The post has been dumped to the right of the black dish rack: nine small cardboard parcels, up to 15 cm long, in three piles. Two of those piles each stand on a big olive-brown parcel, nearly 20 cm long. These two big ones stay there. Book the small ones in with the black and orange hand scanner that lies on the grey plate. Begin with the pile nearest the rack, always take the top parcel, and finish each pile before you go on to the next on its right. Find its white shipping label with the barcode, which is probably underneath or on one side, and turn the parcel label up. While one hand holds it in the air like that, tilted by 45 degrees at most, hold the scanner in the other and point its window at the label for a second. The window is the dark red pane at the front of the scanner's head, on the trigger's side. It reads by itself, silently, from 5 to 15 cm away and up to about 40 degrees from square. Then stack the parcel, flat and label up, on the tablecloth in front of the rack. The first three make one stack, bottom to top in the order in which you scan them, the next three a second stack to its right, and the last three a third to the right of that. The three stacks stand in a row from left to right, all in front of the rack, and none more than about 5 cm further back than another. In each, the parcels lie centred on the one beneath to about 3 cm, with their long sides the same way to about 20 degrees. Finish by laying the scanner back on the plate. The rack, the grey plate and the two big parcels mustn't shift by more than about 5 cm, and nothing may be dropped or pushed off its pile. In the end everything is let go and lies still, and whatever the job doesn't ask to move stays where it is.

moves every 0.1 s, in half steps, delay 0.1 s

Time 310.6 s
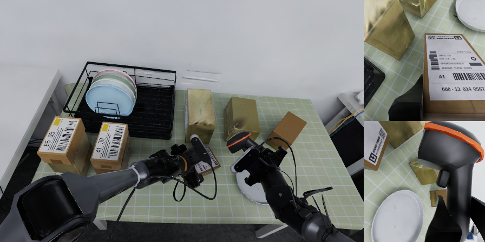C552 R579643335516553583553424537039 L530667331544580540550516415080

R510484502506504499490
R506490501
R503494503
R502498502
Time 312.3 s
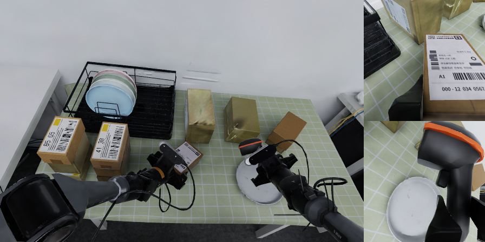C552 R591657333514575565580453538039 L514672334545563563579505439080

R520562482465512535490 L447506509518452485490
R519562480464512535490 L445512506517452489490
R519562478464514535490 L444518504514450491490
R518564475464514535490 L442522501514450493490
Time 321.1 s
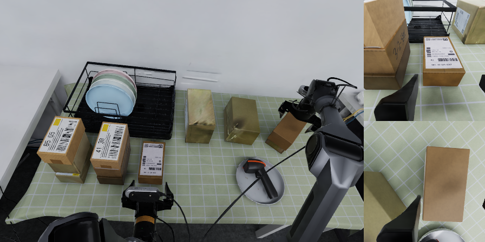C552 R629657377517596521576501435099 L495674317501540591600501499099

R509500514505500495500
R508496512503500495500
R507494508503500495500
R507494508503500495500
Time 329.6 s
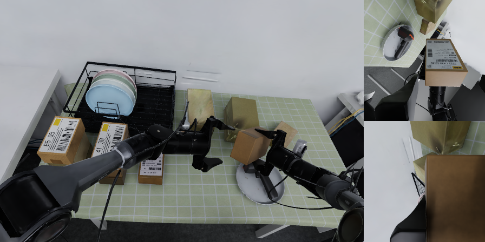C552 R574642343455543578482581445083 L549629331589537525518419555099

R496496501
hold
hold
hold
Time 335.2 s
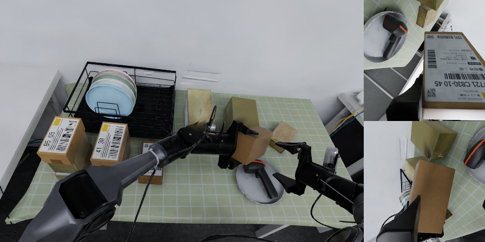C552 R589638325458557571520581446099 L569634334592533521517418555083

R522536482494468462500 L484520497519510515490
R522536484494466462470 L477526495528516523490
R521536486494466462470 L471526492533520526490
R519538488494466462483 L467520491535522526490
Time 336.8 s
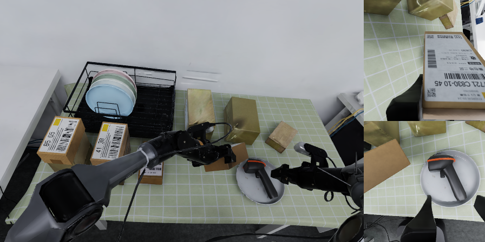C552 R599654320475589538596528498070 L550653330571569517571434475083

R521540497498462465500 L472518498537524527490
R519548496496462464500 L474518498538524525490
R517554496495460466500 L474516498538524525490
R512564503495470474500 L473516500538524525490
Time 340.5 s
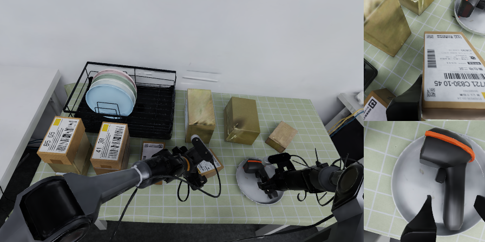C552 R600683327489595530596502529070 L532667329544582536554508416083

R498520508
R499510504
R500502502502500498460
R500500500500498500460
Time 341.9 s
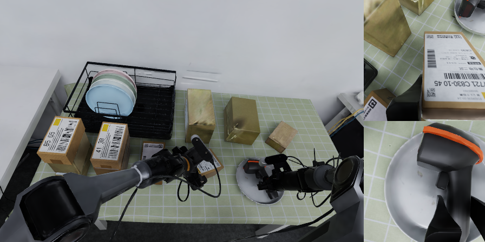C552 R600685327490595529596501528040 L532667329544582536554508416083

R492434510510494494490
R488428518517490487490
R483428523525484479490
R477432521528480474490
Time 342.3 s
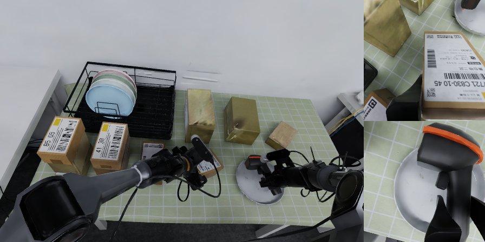C552 R597673329494593536594493534040 L532667329544582536554508416083

R475434519531478470490
R479434522536478469490
R480432524536480467490
R480432526538482467490
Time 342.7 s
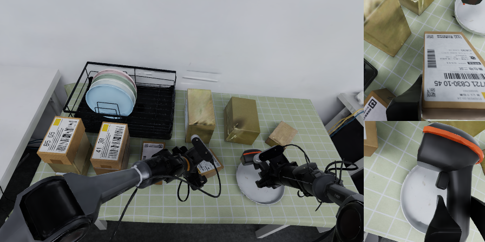C552 R592666330501587549586474544040 L532667329544582536554508416083

R480428526538484469490
R480428524538482467490
R478426524538482467490
R478424524538482467490
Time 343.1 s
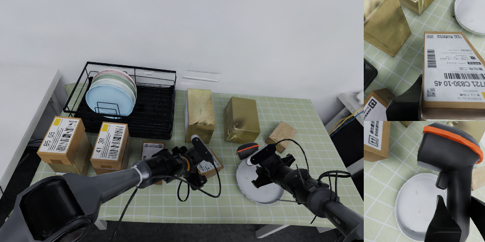C552 R587657333508576564574452548040 L532667329544582536554508416083

R479420522538482467490
R479418522538484467490
R479420520536486469490
R480420516535488471490
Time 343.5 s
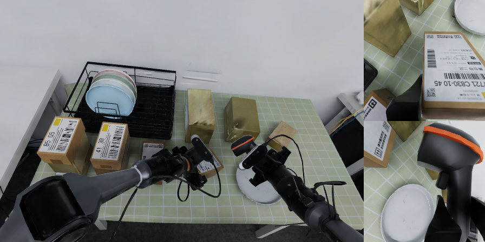C552 R582647336510562577556432547040 L532667329544582536554508416083

R491440512527494481490
R500460508517500489490
R507474506511504498490
R507478506509504498490
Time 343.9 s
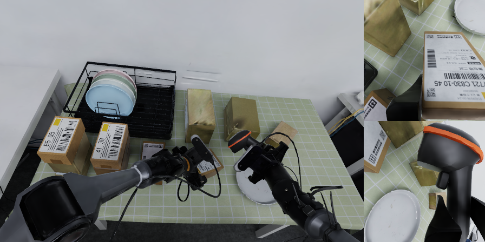C552 R580642337511555583548424544040 L532667329544582536554508416083

R509480506508506502490
R509480506508506502490
R507484504508504502490
R503486503506502501490
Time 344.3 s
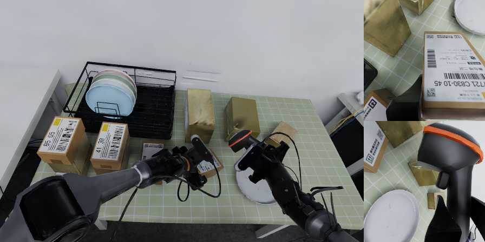C552 R580641337512554583549423542040 L532667329544582536554508416083

R502492502
R502496502
hold
hold
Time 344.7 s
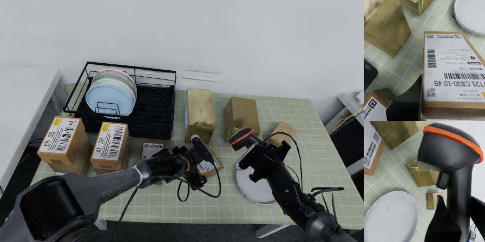C552 R580640337512552584550423541040 L532667329544582536554508416083

hold
hold
hold
hold
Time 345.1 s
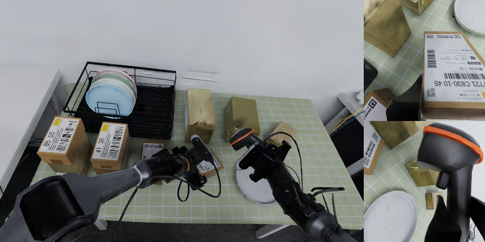C552 R581640337513552584549423540040 L532667329544582536554508416083

hold
R509520498492506510490 L480500506503492488490
R520538494482512518490 L460498514505484479490
R525558489474516527490 L443496518508474471490
R525570487468518532490 L433492524511466468490
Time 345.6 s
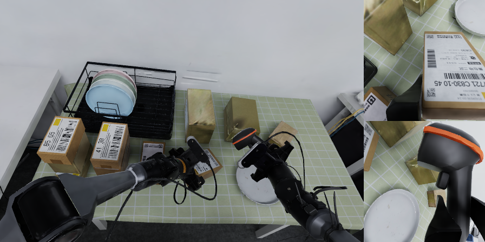C552 R584643337514558580556429541040 L528668329548578540559506419083

R526574483467520536490 L435488524515460469490
R524572483467520536490 L435486524519456471490
R522570482465518535490 L435486524521454480490
R522568482465518535490 L436486521520452482490
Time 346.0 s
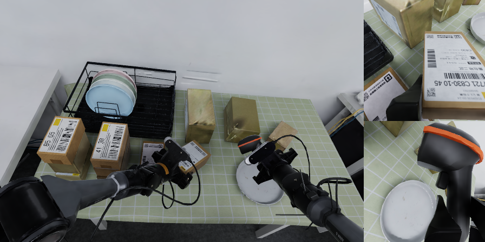C552 R590655335511574566576451543040 L517666333547565560578501437083

R521568480465518535490 L440486513519452488490
R519568478466518533490 L441486509519452490490
R518568475464518535490 L439486509518452492490
R518568475464520535490 L437488508518450494490
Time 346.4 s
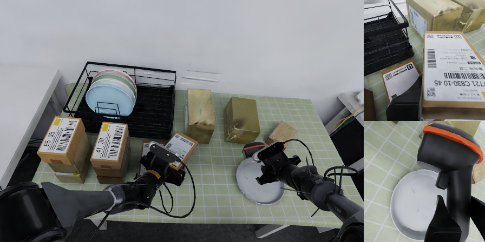C552 R596664332504586551588473539040 L509664334534555577591501459083

R516568473465520535490 L437492506517450496490
R514570472465520535490 L436498502515450497490
R510570474470516532490 L434512500515450499490
R503566476475512529490 L437520496512452501490
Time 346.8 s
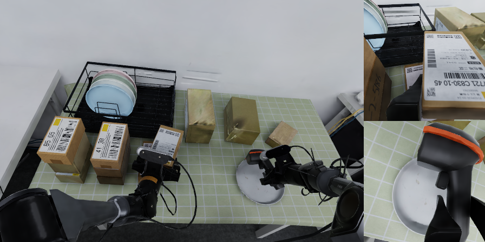C552 R600673330496592538595492531040 L502661335516546587598500482083

R496550481481506520490 L451520497507466504490
R490540488491502514490 L466528498503478503490
R485534493496498509490 L480532500504486501490
R485532495497496505490 L486536499502490500490
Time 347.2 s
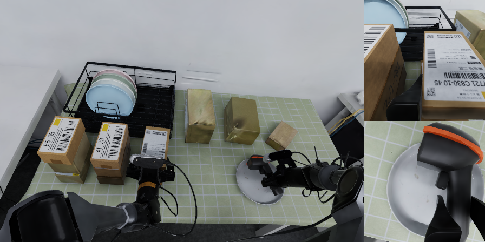C552 R602680329491594532596499529040 L496665335502543590600501497083

R485528493 L488532499502492502490
R486526489 L492526500
R484524488497498505490 L494522501
R482522488497498505490 L494522501
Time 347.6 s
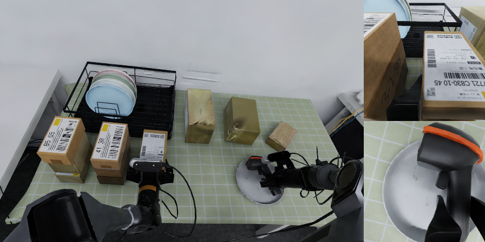C552 R602683329491594533596499528040 L496669335500543590600501499083

R482522488497498505490 L494524501
R483522486497498505490 L494524501
R483518486497498505490 L496518501
R482514488497498505490 L496512501
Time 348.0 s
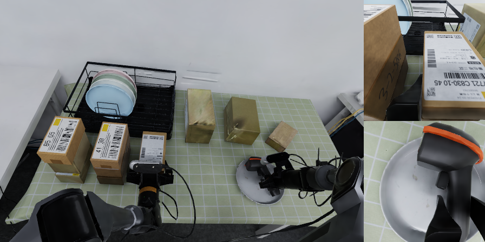C552 R602684329492594533596498528040 L495671335500543591600500500083

R482512488494498507490 L494512499
R483512486494498507490 L494510499
R482510488496498507490 L494510499
R482508488497496505490 L494510499
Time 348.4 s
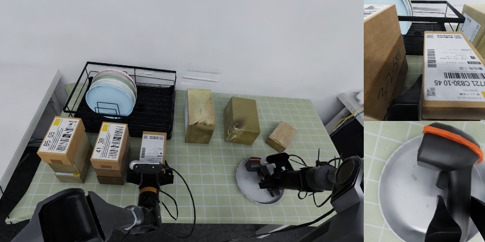C552 R602685329492594533596498528040 L495671335500542591600500500083

R484508490497496505490 L494510499
R485506493497498505490 L496508499
R489502495 L497508497
R492502498 L497506497
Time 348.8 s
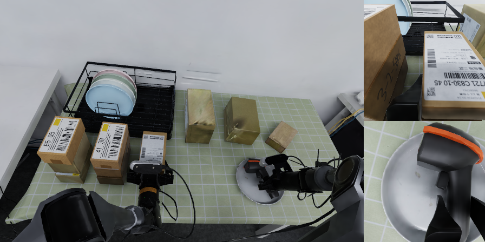C552 R601686328491594532596500529040 L495671335500542591600501500083

R492502498 L497506497
R495500497 L497506497
R495500497 L496506499
R497500497 L497506497
L497506497
L496504499
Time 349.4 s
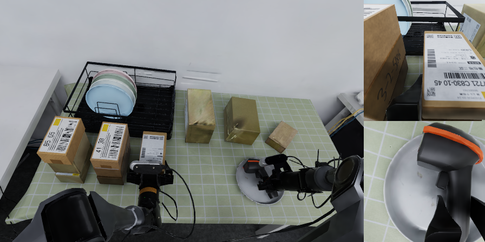C552 R600686328489594531596501529040 L495671335500542591600501500083

L498504500
L498504500
L498504498
L498504498
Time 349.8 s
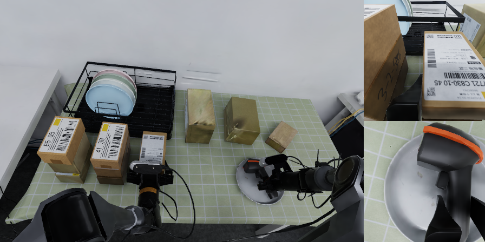C552 R600686328489594531596501529040 L495671335499542591600501500083

hold
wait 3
R500500500500500500531 L498502500500500500518
R500500500500500500531 L500502500500500500518
R500500500500500500526 L500502500500500500515
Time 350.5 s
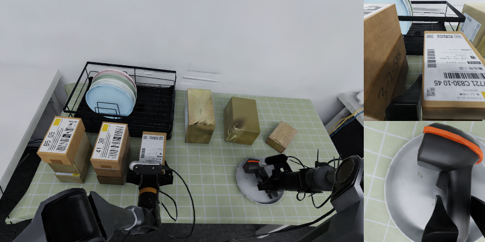C552 R600686328489594531596502529063 L494673335499542591600502500098

R502500502500500498506 L505494503
L505490503
L505490503
R504500501 L505490503
R504500501 L505490503
R504500501 L505492503
R504486499 L504486491
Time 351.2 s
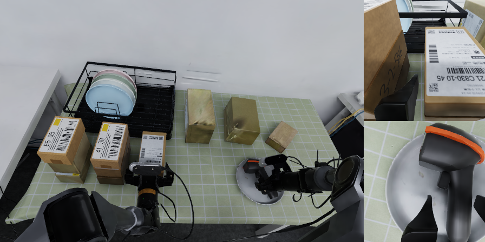C552 R600686328489594531596502529069 L495673335499543590600502500099

R505472495 L503482478
R504452491 L501478459
R502440490 L495476448
R508440500500504502500 L493474439
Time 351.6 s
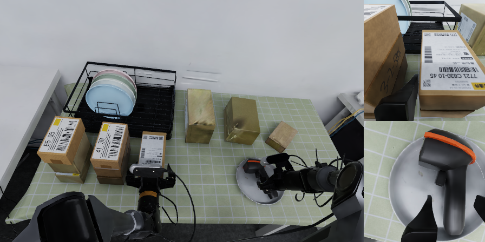C552 R600680327490594531596501529069 L496670330501542591600501499099

R516444510499512504500 L492472435
R526454528499520504530 L492472435
R534460542497526503530 L492474437
R537466553497530503517 L491468459
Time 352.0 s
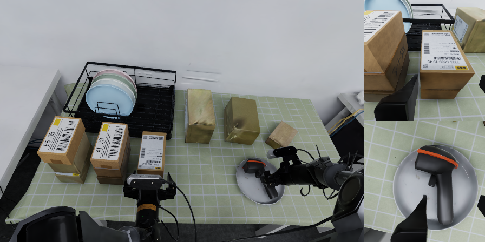C552 R604671332492594533598502518098 L496664319501542591600500499099

R536472557495532503500 L489460477
R534480559495532503500 L490470492
R534484559495534503500 L491486496
R534486559495534503500 L493498496
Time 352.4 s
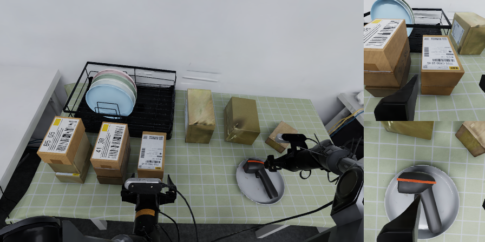C552 R609668340496595532600504503099 L496660317500542591600500500099

R534486561495534503500 L493500496
R536486561496534501500 L493500496
R536488561498534502500 L493500496
R536488561498534502500 L495500497
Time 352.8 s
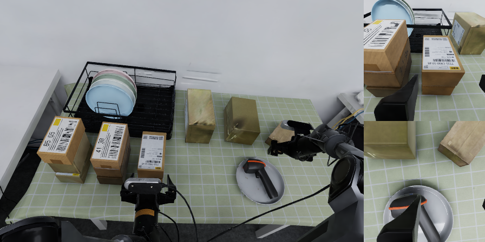C552 R615666350501595531599504484099 L496660317500542591600501500099

R536488561498534500500
R536488561496536499500
R536490561497536497500
R536492561497538497500
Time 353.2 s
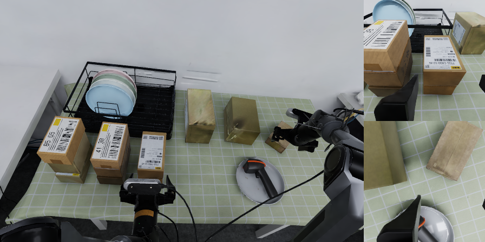C552 R620664361507596529593504465099 L495660317499541591600501500099

R536494561498538498500
R536496561499538496500
R536498561499538496500
R526500541499526496500
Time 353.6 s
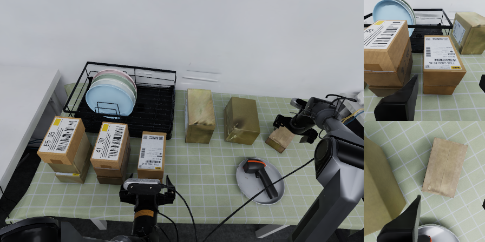C552 R626664371514595526584502446099 L495660317499541591600501500099

R522508531499522496500
R520514529499518496500
R522514530499516496500
R516508520500512498500
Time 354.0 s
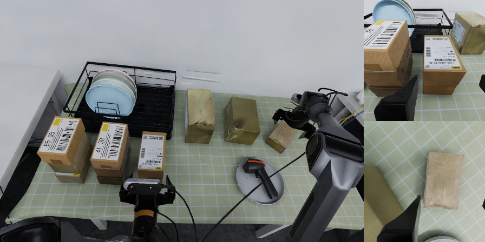C552 R628666377519595524578501437099 L495660317499541591600501500099

R514510511
R510512508
R510514508
R512514509
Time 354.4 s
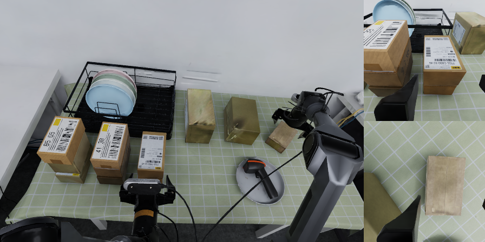C552 R629669378519596523576500435099 L495660317499541591600501500099

R512512511
R513512513
R515510514
R514504511
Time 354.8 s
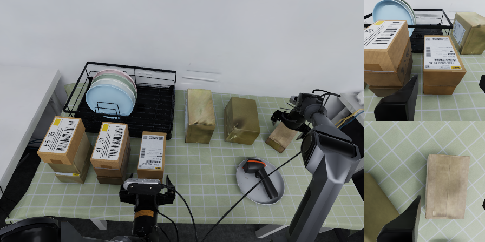C552 R629672378518596522576500435099 L495660317499541591600501500099

R512498509
R513494507
R513494507
R513494507
R511494507
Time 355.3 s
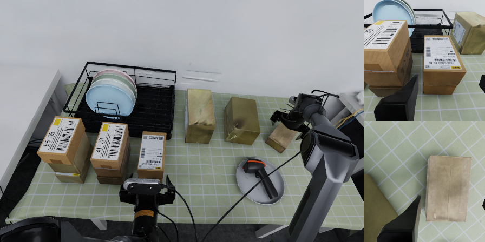C552 R630672379519596523576500435099 L495660317499541591600501500099

R507498504
R504500501
hold
hold
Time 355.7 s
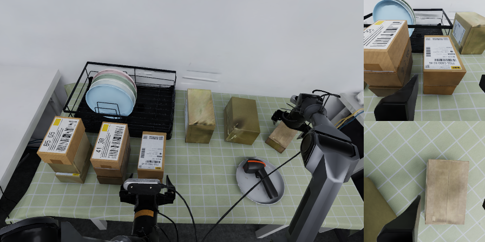C552 R631672380520595523576500435099 L495660317499541591600501500099

hold
R505516505
R510532508
R510536510
R510534510
R508526510
